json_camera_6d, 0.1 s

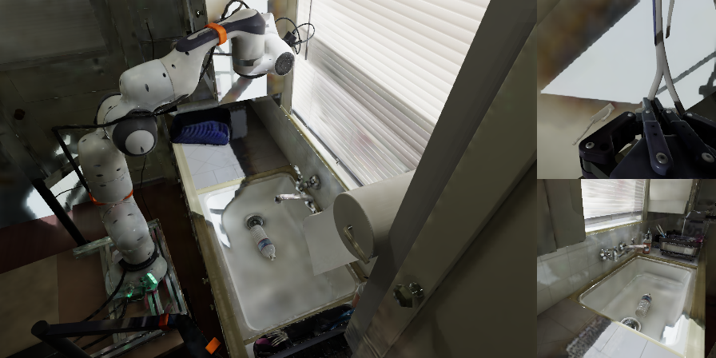R -77 -560 1110, -36 -66 65, -60 70 38, 8. Camera 1091, 0 -72 -70
{"arm": {"position": [-0.077, -0.560, 1.110], "rotation": [0.713, 0.255, 0.654, -0.600, 0.704, 0.380], "gripper": 0.008}}

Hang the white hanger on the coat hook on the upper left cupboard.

{"arm": {"position": [-0.057, -0.611, 1.140], "rotation": [0.719, 0.245, 0.651, -0.587, 0.715, 0.379], "gripper": 0.000}}
